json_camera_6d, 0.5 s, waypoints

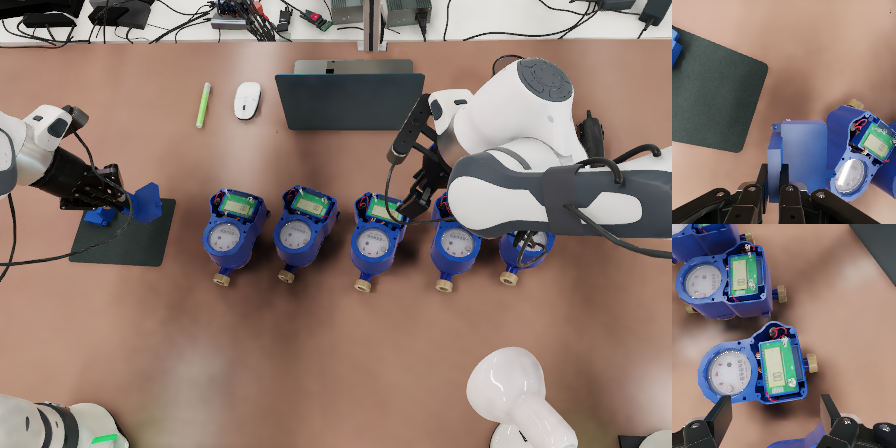R 131 -53 864, -31 31 90, 45 -78 43, 74. L -392 -38 894, 41 34 84, 87 -41 -26, 11. Camera 957, -5 -43 -90
{"right": {"position": [0.131, -0.053, 0.864], "rotation": [-0.835, -0.540, -0.101, 0.453, -0.781, 0.429], "gripper": 0.074}, "left": {"position": [-0.392, -0.038, 0.894], "rotation": [-0.256, -0.845, 0.470, 0.874, -0.410, -0.262], "gripper": 0.011}}

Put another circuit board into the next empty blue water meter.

{"right": {"position": [0.148, -0.066, 0.831], "rotation": [-0.233, -0.972, 0.003, 0.707, -0.167, 0.687], "gripper": 0.074}, "left": {"position": [-0.205, -0.051, 0.853], "rotation": [-0.302, -0.750, 0.589, 0.569, -0.637, -0.520], "gripper": 0.000}}
